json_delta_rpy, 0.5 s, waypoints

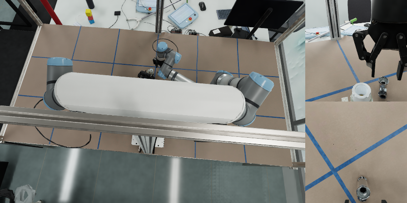R 540 -44 90, -5 1 -100, -54 -84 2, 52. L 478 40 105, 83 -29 -48, -35 -94 -4, 70. Camera -266 -24 1541, 32 1 -95, 8 -100 2

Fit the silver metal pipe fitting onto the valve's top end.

{"right": {"position": {"x": -8.5, "y": 6.0, "z": 17.4}, "rotation": {"roll": 0.1, "pitch": -0.1, "yaw": 0.0}, "grip": 0.60}, "left": {"position": {"x": -14.3, "y": 5.7, "z": 14.6}, "rotation": {"roll": 0.0, "pitch": 0.1, "yaw": -0.1}}}
